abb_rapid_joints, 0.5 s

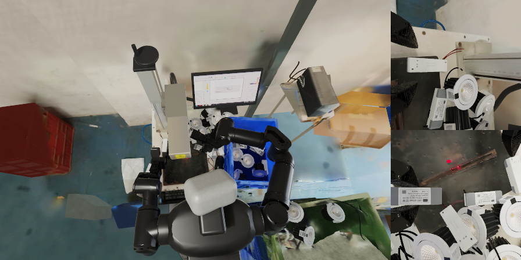R joints 102 -150 -91 -99 -87 65 -13, 417 -17 59, 13 28 -95, 90 -43 0, 28. L joints 15 11 4 -139 16 72 3, 425 234 61, 73 -9 -68, -12 -99 0, 57. Camera 60 35 1281, 37 -2 -93, -9 -100 -2
T_ROB_R: MoveAbsJ [102.4,-150.2,-90.8,-99.4,-86.6,65.2,-12.7], vmax, fine, tool0;
T_ROB_R: g_MoveTo 28.2;
T_ROB_L: MoveAbsJ [15.3,10.6,3.8,-138.6,15.7,71.6,2.9], vmax, fine, tool0;
T_ROB_L: g_MoveTo 57.3;

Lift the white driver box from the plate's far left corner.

T_ROB_R: MoveAbsJ [85.7,-140.5,-92.5,-113.9,-81.0,73.5,10.6], vmax, fine, tool0;
T_ROB_R: g_MoveTo 11.8;
T_ROB_L: MoveAbsJ [12.9,14.0,0.5,-128.3,19.6,63.1,6.4], vmax, fine, tool0;
T_ROB_L: g_MoveTo 16.6;
